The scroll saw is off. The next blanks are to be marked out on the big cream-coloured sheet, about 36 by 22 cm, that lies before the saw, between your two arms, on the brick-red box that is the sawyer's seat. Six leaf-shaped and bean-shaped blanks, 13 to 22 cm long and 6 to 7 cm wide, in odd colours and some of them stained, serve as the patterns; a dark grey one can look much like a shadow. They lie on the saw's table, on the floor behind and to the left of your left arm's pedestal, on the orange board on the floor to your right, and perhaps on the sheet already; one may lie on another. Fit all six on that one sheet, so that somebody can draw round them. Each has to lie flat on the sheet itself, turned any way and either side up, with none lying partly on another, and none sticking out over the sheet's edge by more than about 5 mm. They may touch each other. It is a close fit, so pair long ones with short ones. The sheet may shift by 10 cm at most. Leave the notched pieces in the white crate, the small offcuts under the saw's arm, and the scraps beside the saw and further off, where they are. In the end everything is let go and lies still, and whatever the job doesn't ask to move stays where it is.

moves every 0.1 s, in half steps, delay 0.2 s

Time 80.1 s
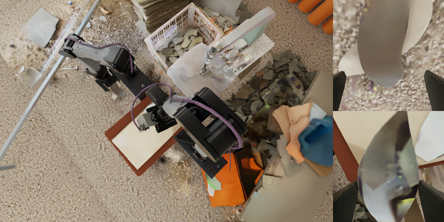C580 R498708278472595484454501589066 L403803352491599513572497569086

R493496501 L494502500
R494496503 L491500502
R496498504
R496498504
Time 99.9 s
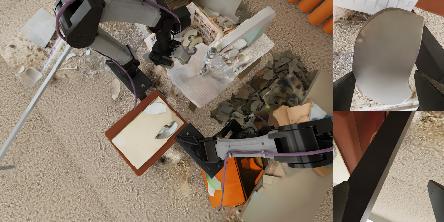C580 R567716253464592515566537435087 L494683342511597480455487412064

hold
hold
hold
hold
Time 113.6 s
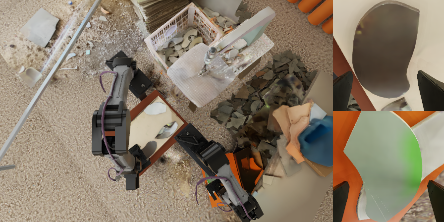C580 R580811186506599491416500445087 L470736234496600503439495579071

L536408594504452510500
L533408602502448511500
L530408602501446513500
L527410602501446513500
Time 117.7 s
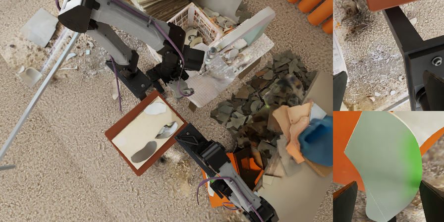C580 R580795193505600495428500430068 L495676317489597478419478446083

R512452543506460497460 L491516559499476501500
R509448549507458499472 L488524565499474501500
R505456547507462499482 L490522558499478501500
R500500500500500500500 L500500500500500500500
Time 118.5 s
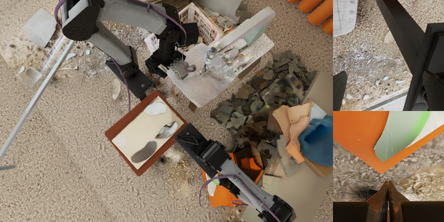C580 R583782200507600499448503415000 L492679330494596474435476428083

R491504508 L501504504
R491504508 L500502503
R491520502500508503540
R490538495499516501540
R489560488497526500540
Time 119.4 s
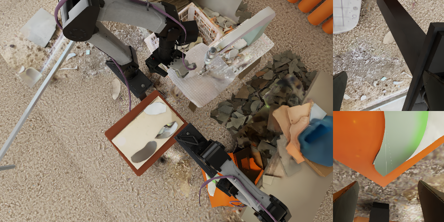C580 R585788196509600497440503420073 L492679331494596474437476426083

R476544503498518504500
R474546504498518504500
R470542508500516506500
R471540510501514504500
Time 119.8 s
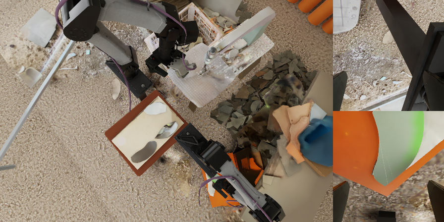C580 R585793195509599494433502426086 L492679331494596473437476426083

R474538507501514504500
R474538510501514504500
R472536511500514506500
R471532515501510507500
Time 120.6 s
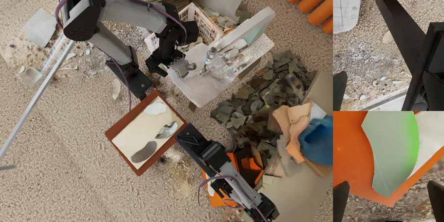C580 R584798193509599492426501433086 L492679331494596473437476426083

R472522520503504506500
R475516517503502506500
R484510509
hold
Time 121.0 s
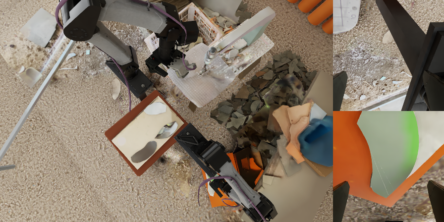C580 R582800195507600493425501434086 L492679331494596473437476426083

R502500496
hold
hold
hold
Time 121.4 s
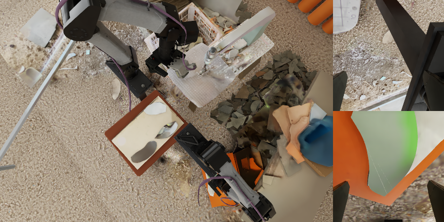C580 R581801196506600493425500434086 L492679331494596473437476426083

R504516496
R507532493499498499500
R507538496
R500532503
R498522507503498500500
R498518504
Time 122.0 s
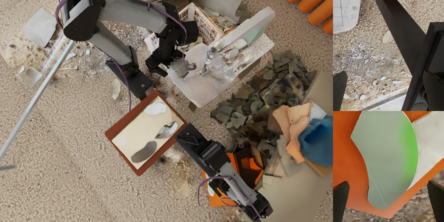C580 R583806193508599491425500434086 L492679331494596473437476426083

R498516504
R498516504
R497516508
R497516508
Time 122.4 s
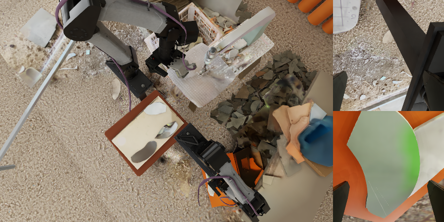C580 R583809193508599491425500434086 L492679331494596473437476426083

R497518508
R498512507
R498506507
R498502507
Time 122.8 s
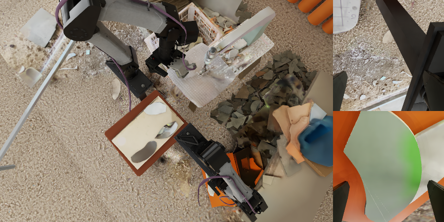C580 R583812193508599491425500434086 L492679331494596473437476426083

R498502507
R498502507
R498502507
R498502507
R498502507
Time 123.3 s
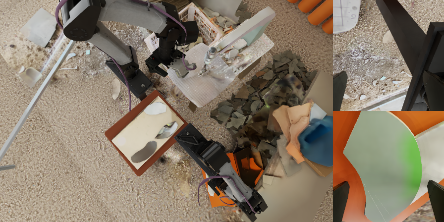C580 R583812193507599491425500434086 L492679331494596473437476426083

R498502507
R497502505
R497502505
R497502505
R497502505
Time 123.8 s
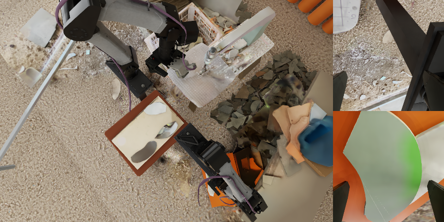C580 R583812193507599492425500434086 L492679331494596473437476426083

R497504505
R497506505
R498506504
R497506505
R498506504
R497504505
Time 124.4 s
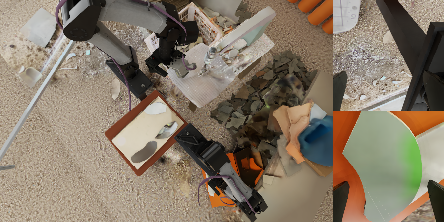C580 R583812193507599492426500433086 L492679331494596473437476426083

R498504504
R497504505
R497504505
R497504505
R497504505
R497504505
R497504505
R497504505
R497504505
R500502503500500500460 L499508514500492500500
R500502500500500500460 L497516527499486501500
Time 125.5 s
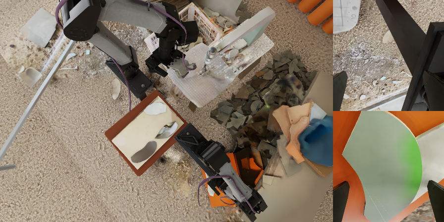C580 R582812193507599492426500433086 L492679331494596473437476426083

R507500505503502497460 L492526539500480503500
R508500506503502495460 L486534545500478503500
R508500506503502495460 L476544548498476504500
R507500505503502495460 L469548549498474504500
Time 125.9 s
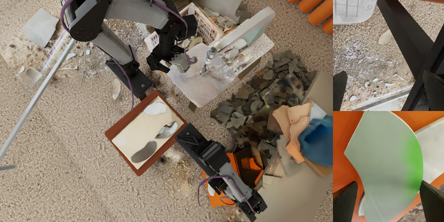C580 R581812192505599490426497433068 L492681336496596473446475420083

R508484506503502495490 L462552545498474504500
R508466506503502495490 L460552542498474504500
R510444520506488497490 L457556539498474504500
R522424515504476499490 L456558537498474504500
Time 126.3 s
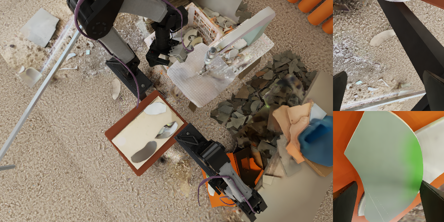C580 R581812193505599491426498433068 L488689345501596472464474410083

R547406493497464494490 L454556530498476504500
R569396481493456490490 L455552524497478505500
R568412474491460490490 L465540515497486503500
R555416486493460493490 L464540514497484503500
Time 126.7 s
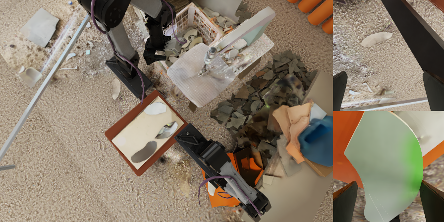C580 R575804205502600501433502426068 L482698353505596473482474405083

R541414501496458496490 L462544515499482501500
R537420502496462496490 L465540509497484503500
R544418501496460493490 L463540506496484504500
R545414502495458491490 L460546509498482504500
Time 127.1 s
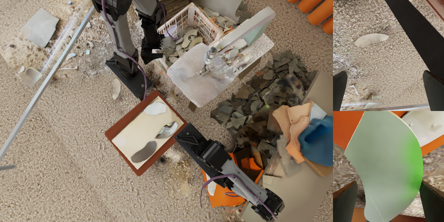C580 R578793208502600504449504414068 L477705357507596473496474404083

R547418498495462491490 L463542506498484504500
R548418503496460490490 L462542502497484503500
R542414508498460491490 L461546505499482501500
R539420508496462493490 L464540502497484503500
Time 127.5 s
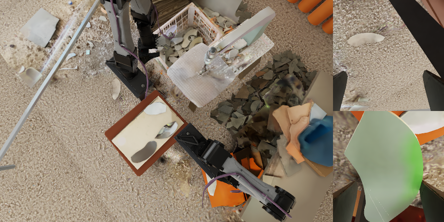C580 R579783213501600507466507406068 L471712360509596474509474404083

R540418512498460491490 L462542497497484503500
R537412518498458491490 L460546504500482503500
R532418517499462493490 L464542502500484503500
R533418519498462491490 L462542499498482504500
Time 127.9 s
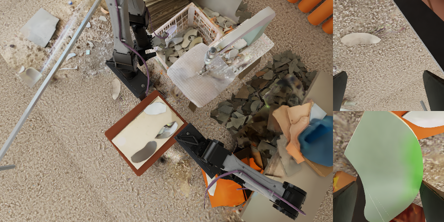C580 R580773218501600509484509402068 L465720362512596476521474406083

R530416521499460493490 L461548508501480501500
R527422521499464493490 L464542508501482501500
R531420523499460490490 L463544509503484503500
R528416528499458490490 L463548512504482502500
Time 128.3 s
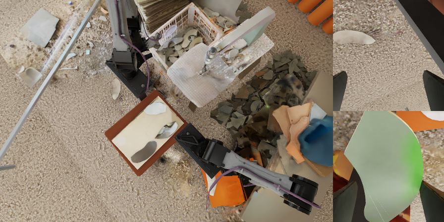C580 R580762224498599512504512401068 L459728362514596477535474410083

R526424525500462492490 L465544509503484503500
R527424527499462490490 L464546505503482503500
R521420532500460492490 L460550506503480503500
R523426528499464490490 L463544504503482503500
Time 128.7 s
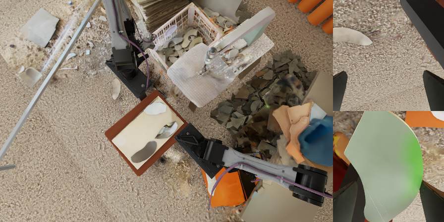C580 R580752230496599514523514404068 L453735363515597481547476415083

R522426531501462489490 L463546501503482503500
R518422535502460490490 L460552501504482502500
R518430532502464490490 L465546500503484503500
R518430535502462487490 L463548495503482503500
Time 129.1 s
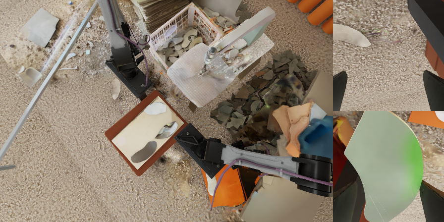C580 R579741236492599515540517410068 L447743363516597485558478422083

R512426537502458487490 L462554497505480503500
R509434535503464489490 L466546495504484502500
R512434537504462486490 L467548490501482501500
R505428541503460489490 L462554494504482502500
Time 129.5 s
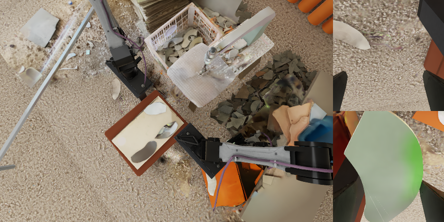C580 R578731242490598515558518420068 L441752363517598489569481430083

R504436537503464489490 L468548497505484503500
R508438539505464488490 L466548493504482504500
R499432544506460489490 L464554492504480504500
R498442537505464490490 L469546493503482503500
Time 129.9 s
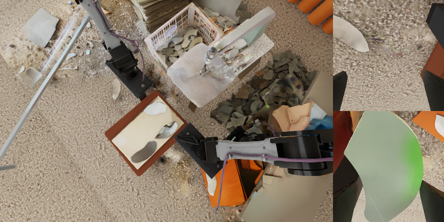C580 R577722248488598516572519433068 L435760362516598494577483439083

R502442541506462486490 L467548490503480503500
R493438544505460488490 L462556494505478503500
R497446538505466488490 L471548491505480503500
R495444539506464486490 L471550489505478503500
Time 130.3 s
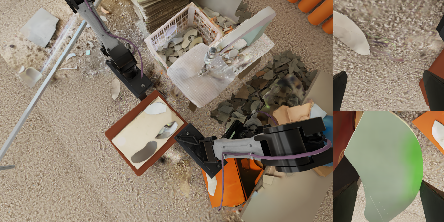C580 R575713254486598515583520449068 L429769361515599497584486448083

R482440543506460489490 L467556490505476503500
R491448538506466489490 L475548490504480502500
R493446544509464486490 L472548490505478503500
R486442545508460488490 L466556493508476503500
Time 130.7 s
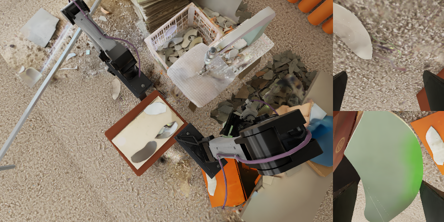C580 R571705260484598514592520467068 L423778359512599502591489460083

R499448544509466486490 L475548493507478502500
R502446550512466484490 L475550490506476500500
R490440552511460485490 L471556494507474502500
R493448544511468485490 L476546494507480502500
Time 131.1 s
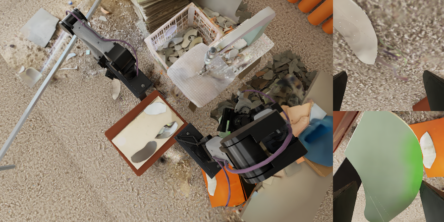C580 R567698265481597512597520485068 L417786357509599506596493471083

R496452547514470485490 L481544490507480499500
R489454542511470488490 L483544493507480499500
R484452542511468488490 L479546495508480500500
R495462537512478486490 L493530495507486499500
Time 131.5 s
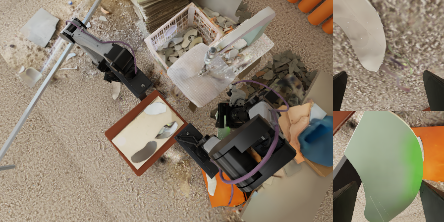C580 R563692270481598511598519504068 L411794355506599509598496483083

R497466532512482489490 L499526496506488497500
R493468528510484491490 L497524500506488497500
R493468528510484491490 L494526500507488499500
R496470528512486489490 L496522498506490497500
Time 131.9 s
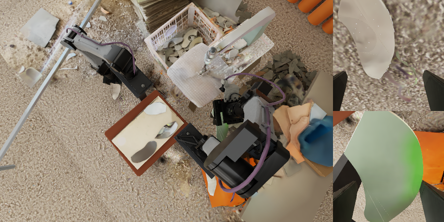C580 R559689274481598509597518517068 L408799354503599512600498491083

R497472527510488491490 L501520499506492497500
R496472525510490491490 L501518499504492499500
R497472524510490491490 L503518500503492497500
R497472524510490491490 L501518499503492497500
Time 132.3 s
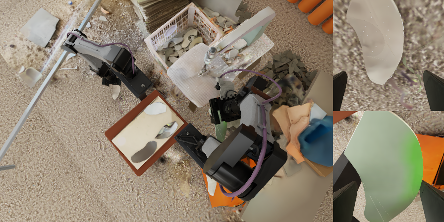C580 R557687276480598509595517525068 L405802354501599513600499497083

R500474521510494491490 L503514500503494497500
R503478519509496492490 L506508500503496497500
R506480516509500492490 L510506499
R508480515509500492490 L511506501
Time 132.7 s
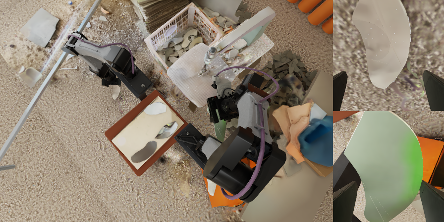C580 R555686277480598508594516530068 L404804353500599514600500500083

R508480515509500492490 L511506501
R508480515509500492490 L511504501
R508484512507500493490 L510504502
R505492506 L507502502
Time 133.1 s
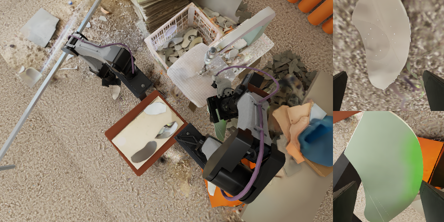C580 R555685278481598510594515530068 L404804353500599515600500501083

R503496500 L504502502
hold
hold
hold
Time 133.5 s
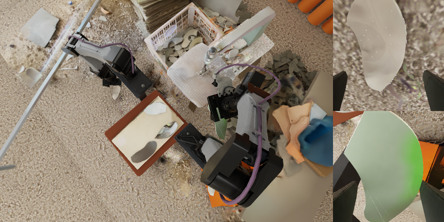C580 R555683279483598512594513530068 L405805353501599515600499501083

hold
hold
hold
hold
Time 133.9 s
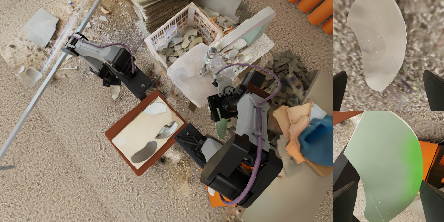C580 R556683279483598512595512530068 L405805354501599516600499501083

R487498506501490499490
R472496514501480499490
R455494522501468499490
R443492524501462499490
R438490526501460499490
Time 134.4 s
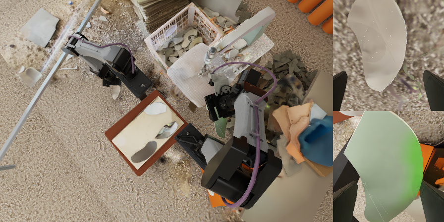C580 R553682280484598511592511538068 L405805354501599516600499501083

R436490528502458496490
R435492529502458496490
R435494526500460497490
R435498523499460496490
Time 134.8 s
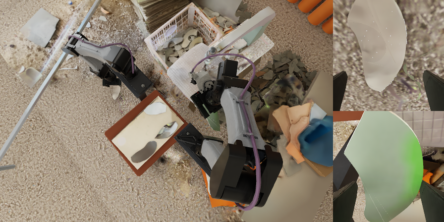C580 R542680286482598509578509562068 L405805354501599516600499501083

R435500523497460494490
R434504522497458494490
R432506523500458494490
R431510519500458494490
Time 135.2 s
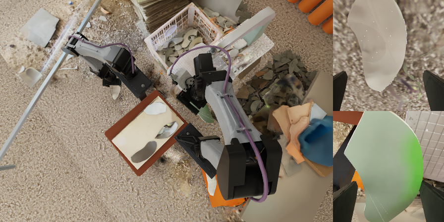C580 R530678290483598505559506580068 L405805354501599516600499501083

R430512515500456494490
R429520502500456494490
R428528492502454493490
R432538481502454493490
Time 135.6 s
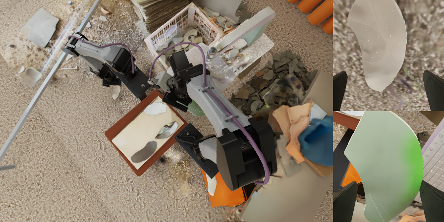C580 R517679292484599502538504593068 L405805354501599516600499501083

R436544474500454494490
R466538477499468496490
R476552470497468494490
R478568463498462491490
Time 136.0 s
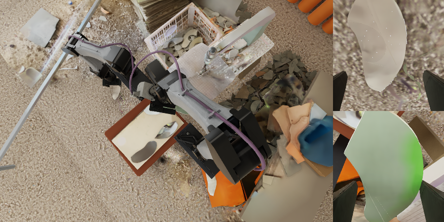C580 R503682290484599502513500599068 L405805354501599516600499501083

R477588451495454488490
R486596448494450487490
R503572462495466488490
R506568468495466488490
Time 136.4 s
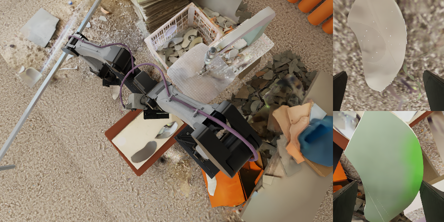C580 R495690287483598501492497600068 L405805354501599516600499501083

R501568475498468491490
R502574472496466490490
R510568469494470487490
R514558474495474488490
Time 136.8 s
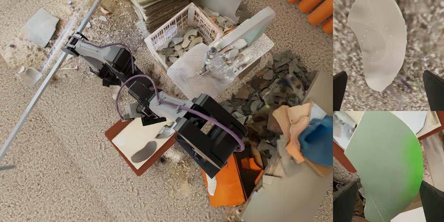C580 R491699285483599501475495597068 L405805354501599516600499501083

R514550480495478491490
R517546480495482491490
R519542480496484490490
R521540478495486491490
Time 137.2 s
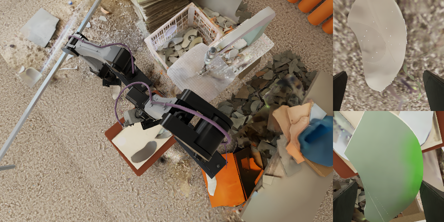C580 R488705284484599499464495593068 L405805354501599516600499501083

R521538478495486491490
R524540479493488490490
R522538477493488490490
R525532480495490491490
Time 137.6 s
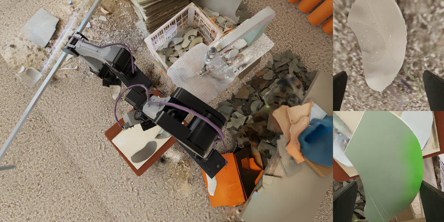C580 R487708283485599499459495591068 L405805354501599516600499501083

R524526481496494493490
R525522483495496491490
R528522480495496491490
R529522482495496491490
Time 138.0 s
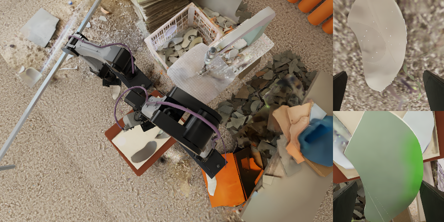C580 R486709283485599498456495590068 L405805354501599516600499501083

R529522482495496491490
R525518486495498491490
R513510494
R506504497
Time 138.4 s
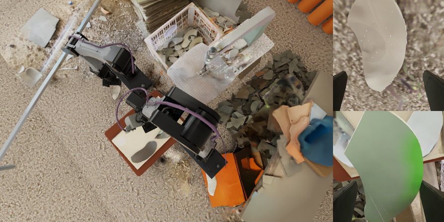C580 R488711281487599496455497589068 L405805354501599516600499501083

hold
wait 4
R483518493503498503490
R465534485507494505490
R465556475505492503490
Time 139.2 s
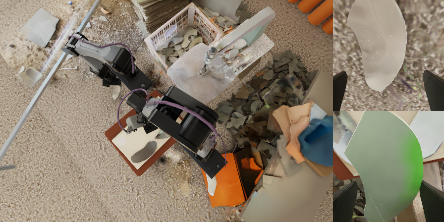C580 R489712281488599496454498589068 L405805354501599516600499501083

R477568472501496499490
R490570474500498497490
R498568483497500497490 L499516501
R502560493499500499490 L496528501
